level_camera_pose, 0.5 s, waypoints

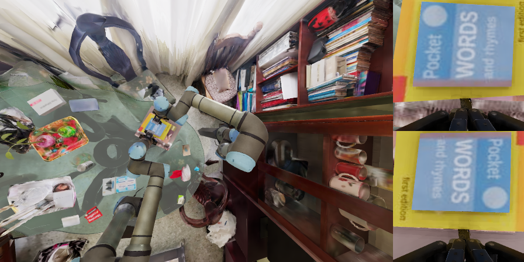R -60 917 75, -8 99 -15, -88 0 47, 0. L -137 918 -79, 7 99 14, 89 0 -46, 0. Camera 996, 23 97 -4, 97 -23 0
R485729269492599485412500547000 L466730230507599514589500454000

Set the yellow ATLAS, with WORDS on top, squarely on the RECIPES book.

R488729266492598485411500546000 L470729230508598516589500455000
